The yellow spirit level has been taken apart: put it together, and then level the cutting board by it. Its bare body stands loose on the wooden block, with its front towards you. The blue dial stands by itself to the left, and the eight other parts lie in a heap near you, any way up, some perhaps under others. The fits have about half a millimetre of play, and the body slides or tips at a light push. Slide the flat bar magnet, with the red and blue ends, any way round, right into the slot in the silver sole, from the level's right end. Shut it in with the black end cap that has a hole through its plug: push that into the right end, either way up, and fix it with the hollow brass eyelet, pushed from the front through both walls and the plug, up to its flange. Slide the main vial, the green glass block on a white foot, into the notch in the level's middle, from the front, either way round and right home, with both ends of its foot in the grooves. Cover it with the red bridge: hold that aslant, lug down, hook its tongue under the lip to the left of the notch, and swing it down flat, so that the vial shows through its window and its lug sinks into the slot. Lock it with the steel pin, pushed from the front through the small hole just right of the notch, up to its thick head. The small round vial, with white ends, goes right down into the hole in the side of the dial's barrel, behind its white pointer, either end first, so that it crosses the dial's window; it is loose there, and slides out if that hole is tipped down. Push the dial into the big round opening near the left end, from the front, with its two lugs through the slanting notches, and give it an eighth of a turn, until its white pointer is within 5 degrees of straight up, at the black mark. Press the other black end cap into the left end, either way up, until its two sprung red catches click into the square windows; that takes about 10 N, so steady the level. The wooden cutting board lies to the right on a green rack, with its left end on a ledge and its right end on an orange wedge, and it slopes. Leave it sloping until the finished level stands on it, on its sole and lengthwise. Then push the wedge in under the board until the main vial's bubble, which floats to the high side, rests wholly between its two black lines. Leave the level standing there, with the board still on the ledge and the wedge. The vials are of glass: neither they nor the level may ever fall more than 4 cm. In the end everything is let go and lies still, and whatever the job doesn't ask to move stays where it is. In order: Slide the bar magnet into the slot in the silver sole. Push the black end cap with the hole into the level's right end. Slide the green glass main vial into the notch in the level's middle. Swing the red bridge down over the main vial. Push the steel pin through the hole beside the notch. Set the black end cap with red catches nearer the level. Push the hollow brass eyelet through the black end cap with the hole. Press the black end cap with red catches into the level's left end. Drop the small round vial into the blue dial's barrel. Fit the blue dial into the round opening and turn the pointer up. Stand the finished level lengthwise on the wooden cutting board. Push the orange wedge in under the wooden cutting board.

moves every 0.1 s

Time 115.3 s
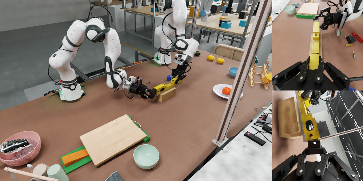C533 R533687521585499447486403479062e439573543 L577687560455582465438500579034e588553667

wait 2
R500500500
R500501500
R501502499
R502503498
R503505498
R504506497
R504507496499500501490e505506506
R505508496e506507507
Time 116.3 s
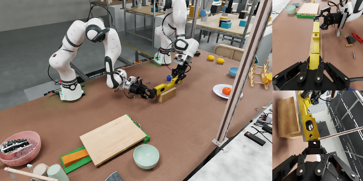C533 R533687520585499447487403480062e439573544 L577686560455582465438500578034e588553667

R505509496
R504509496
R504509497500502501490
R503509497500503501490
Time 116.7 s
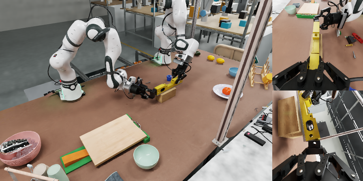C533 R534687520585499447487403481062e439573545 L578686560455582465438500578034e588553667

R503509498499504502490
R503509498498504502490
R503508499497504503490
R502507500497504503490
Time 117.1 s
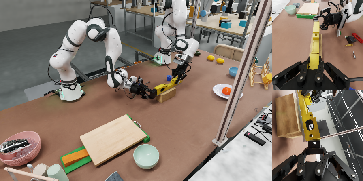C533 R534687520583499445487403481062e439573546 L578686560455582465438500578034e588553667

R502507501496504503490
R502506502496504504490
R502506502496504504490
R502506503496504504490
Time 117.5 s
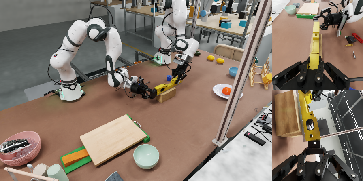C533 R534687520581500441488402484062e439574547 L578686560455582465438500578034e588553667

R502506503497504504490
R503506504497504504490
R503506504497504504490
R503506505496504504490
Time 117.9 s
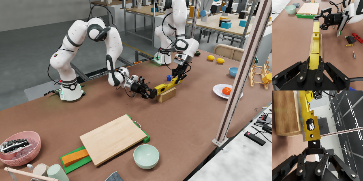C533 R533686520579500438490401487062e439573548 L578686560455582465438500578034e588553667

R504506505496503503490
R504506505497503503490
R505506505497502503490
R505506505497502503490
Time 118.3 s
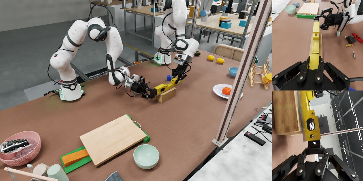C533 R533686520577501436491401489062e439574549 L578686560455582465438500578034e588553667

R505506505498501502490
R505506505
R506507505
R506507505
R506507505
R506507505
R506507505
R505507505
R505507505
R505507505
R505507505
R505507505
R505507505
R505507505
R505507504500500500490
R504508504501500499490
R503508503503500497490
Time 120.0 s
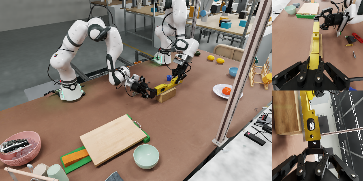C533 R533686520576501435492401489062e439574549 L578686560455582465438500579034e588553667

R502509502504501496490
R501510501506501494490
R501510501506501494490
R500510500507501493490
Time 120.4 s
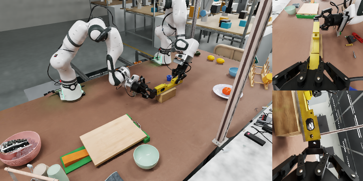C533 R533687520576500435487402485062e440575549 L578686560455582465438500579034e588553667

R500509500506501495490
R500509499505501496490
R500508499503501497490
R500508499503501498490
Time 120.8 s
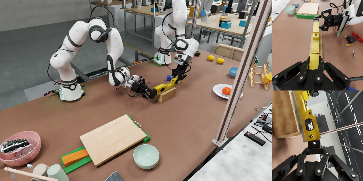C533 R533687520575499434484403482062e441575549 L578687560455582465439500579034e588553667

R500508499
R500508499
R500508499
R500507499
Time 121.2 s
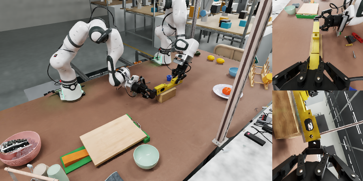C533 R533688521575499434482404481062e441576548 L578687560455582465439500579034e588553667

R500507499
R500506499
R500506498
R500506498
R500506498
R500506498
R500506498
R500505498
R500505498
R500505498
R500505498
R500505498
R500505498
R500505498
R500505498
R500505498
R499505499
R499505499499501501490
R498504500498502501490
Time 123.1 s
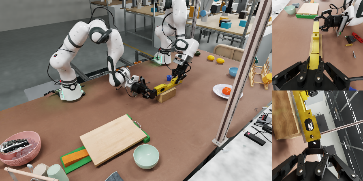C533 R533688521575498433481404481062e442577548 L578687560455582465439500579034e588553667

R497504500498502501490
R497503501498503501490
R497503501498502502490
R497502501499502502490
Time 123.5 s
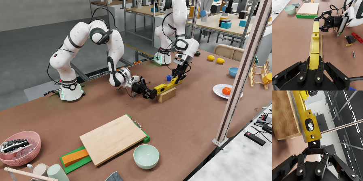C533 R533689521574498432480404481062e442578548 L578687560455582465439500579034e588553667

R497502501500501503490
R496502500501501504490
R497501500501500505490
R497501500501500505490
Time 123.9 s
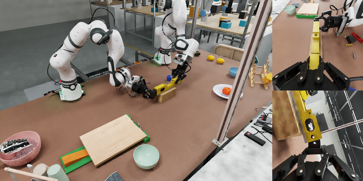C533 R533689521573498432480404481062e442578548 L577687560455582465439500579034e588553667

R497501500501500505490
R497501500500500504490
R497501499500500504490
R498500499499500504490
R498500499499500503490
R498500499499500503490
R498500499499500503490
R498500499499500503490
R498500499499500503490
R498500499499500503490
R498501499499500503490
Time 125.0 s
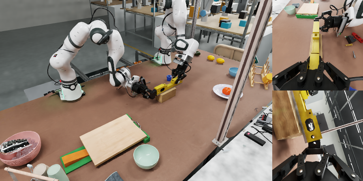C533 R533689521573498432480404481062e442578547 L577687560455582465439500579034e588553667

R498501499
R497501499
R497501499
R497501499
R497501499
R497500499
R497501499
R497501499
R498500499
R498500499499501503490
R498500499498501504490
R498499500497501505490
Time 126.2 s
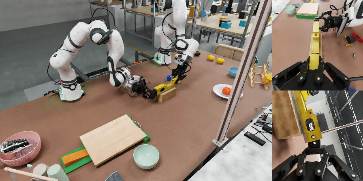C533 R533689521573499432482403482062e442578547 L577687560455582465439500579034e588553667

R499499500496501505490
R499499500496501506490
R499499500496501506490
R499499500496501506490
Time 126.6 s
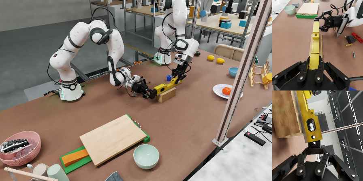C533 R533688521573499432485402486062e442578548 L577687560455582465439500579034e588553667

R500499500496501506490
R500499501497501506490
R501499501497501506490
R501499502497501507490
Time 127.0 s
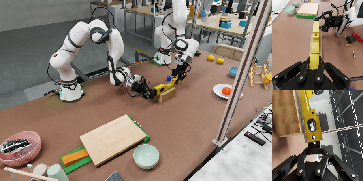C533 R533688521572500431488401488062e442577548 L577687560455582465439500579034e588553667

R502499502498501507490
R502499503498501507490
R503499504498501506490
R503499505498501506490
